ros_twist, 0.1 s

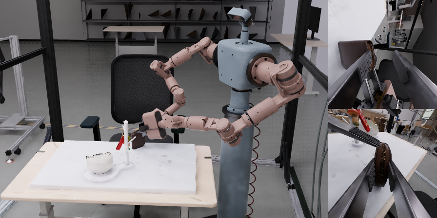R 490 -233 82, 87 31 -37, 40 -90 17, 20. L 523 -207 131, 48 -80 -35, 18 -31 93, 42. Camera 1022 1619 933, -32 -88 -34, -94 34 0

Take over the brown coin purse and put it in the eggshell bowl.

right_twist: {linear: {x: 0.002, y: -0.003, z: 0.000}, angular: {x: 0.00, y: 0.00, z: 0.00}}
right_gripper: {position: 0.014}
left_twist: {linear: {x: -0.010, y: -0.017, z: 0.012}, angular: {x: -0.06, y: 0.00, z: -0.05}}
left_gripper: {position: 0.042}
